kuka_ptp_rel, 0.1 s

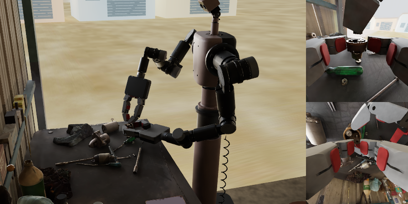R joints -52 113 -151 82 16 -96 24, 465 -18 114, 27 29 -92, -72 70 1, 16. L joints -75 -110 107 -75 -104 29 131, 471 -40 79, 72 -70 -6, -70 -72 1, 26. Torso joints 135. Base. Camera 469 1687 856, -8 -94 -34, -100 8 0

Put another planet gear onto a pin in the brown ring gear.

R: PTP_REL {A1 -0.34, A2 -0.15, A3 -0.19, A4 -0.01, A5 -0.28, A6 0.51, A7 -0.04}
R: GRIP(15.5)
L: GRIP(2.1)
